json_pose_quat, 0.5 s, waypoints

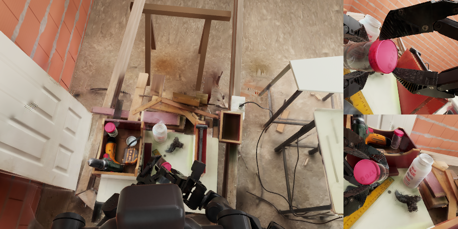R 291 -42 139, 59 47 -66, -10 -76 -64, 55. L 345 -25 93, 80 -55 -25, -52 -41 -75, 49. Camera 60 -44 1348, 39 -2 -92, -2 -100 2
{"right": {"position": [0.291, -0.042, 0.139], "rotation": [0.311, -0.897, 0.153, -0.275], "gripper": 0.055}, "left": {"position": [0.345, -0.025, 0.093], "rotation": [0.087, -0.580, 0.536, -0.608], "gripper": 0.049}}

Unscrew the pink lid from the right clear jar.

{"right": {"position": [0.279, -0.051, 0.152], "rotation": [0.311, -0.897, 0.153, -0.276], "gripper": 0.040}, "left": {"gripper": 0.030}}
